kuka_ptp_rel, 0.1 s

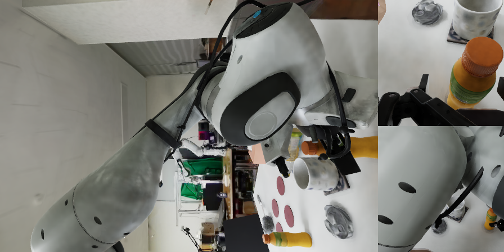R joints -54 52 0 -94 36 102 27, 406 -328 97, 13 76 -64, 98 -20 -4, 84. Camera 102 -614 386, 81 58 7, 5 6 -100

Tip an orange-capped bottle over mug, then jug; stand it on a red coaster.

PTP_REL {A1 0.04, A2 0.00, A3 -0.03, A4 0.03, A5 -0.11, A6 0.02, A7 0.04}
GRIP(83.9)
